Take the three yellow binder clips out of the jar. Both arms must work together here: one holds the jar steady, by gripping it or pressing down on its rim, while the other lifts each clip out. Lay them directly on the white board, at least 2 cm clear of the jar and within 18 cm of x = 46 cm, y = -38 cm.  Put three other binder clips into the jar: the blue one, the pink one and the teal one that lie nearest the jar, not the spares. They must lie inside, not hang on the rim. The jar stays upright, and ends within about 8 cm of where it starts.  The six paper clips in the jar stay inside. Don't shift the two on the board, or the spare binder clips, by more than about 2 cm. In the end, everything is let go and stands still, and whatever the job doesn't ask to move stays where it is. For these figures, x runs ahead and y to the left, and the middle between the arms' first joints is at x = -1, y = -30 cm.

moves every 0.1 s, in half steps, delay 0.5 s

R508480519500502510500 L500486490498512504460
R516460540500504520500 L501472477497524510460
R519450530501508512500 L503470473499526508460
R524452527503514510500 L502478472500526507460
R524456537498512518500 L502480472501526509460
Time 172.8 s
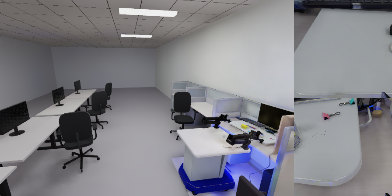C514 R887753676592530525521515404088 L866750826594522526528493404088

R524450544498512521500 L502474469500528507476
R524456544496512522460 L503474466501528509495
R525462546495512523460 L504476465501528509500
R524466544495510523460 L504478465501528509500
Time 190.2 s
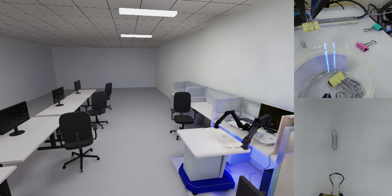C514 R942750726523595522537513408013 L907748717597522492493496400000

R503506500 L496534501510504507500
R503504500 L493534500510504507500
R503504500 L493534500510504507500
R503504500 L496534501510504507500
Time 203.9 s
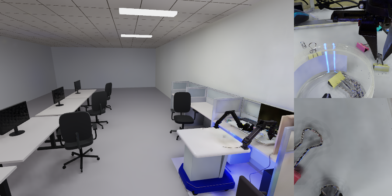C514 R936767694497600496475495403013 L907748717597521492493496400000

R503496498 L493534500511504509500
R503496498 L494534502510504507500
L494534502510504507500
L494534502510504507500
R502498499497498500514 L494534502510504507500
R502498499497498500515 L494534502510504507500
R500498497497500500509 L493534500510504507500
L493534500510504507500
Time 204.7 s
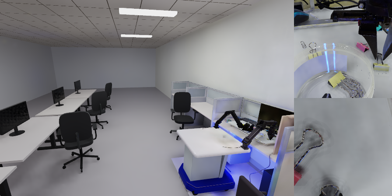C514 R936767694497600496475495403013 L907748717597522492493496400000

L494534502510504507500
L494534502510504507500
L494534502510504507500
R499468498499494496500 L494534502510504507500
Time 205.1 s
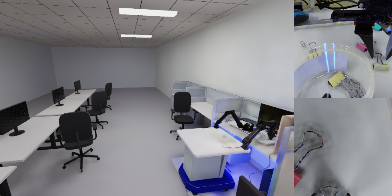C514 R936766694497600495475495403026 L907748717597521492493496400000

R500436500500488493500 L494534502510504507500
R495412506499480488500 L493534500510504507500
R488402511498474484500 L493534500510504507500
R476420525498470484495 L494534502510504507500
R468438535498468487495 L494534502510504507500
R461462548498466484491 L494534502510504507500
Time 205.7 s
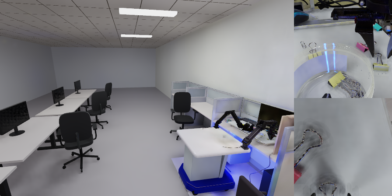C514 R937762694499600495478495403026 L907748717597521492493496400000

R456480556502466482491 L494534502510504507500
R480486537503478483491 L493534500510504507500
R486492535504482485493 L493534500510504507500
R480500534502480486494 L496534501510504507500
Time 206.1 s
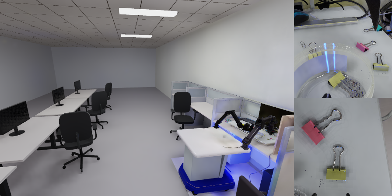C514 R933747698509599494495495400022 L907748717597521492493496400000

R475496540502478486495 L496534501510504507500
R488494531503486488495 L493534500510504507500
R492496520503490490500 L493534500510504507500
R491496519503490490500 L494534502510504507500
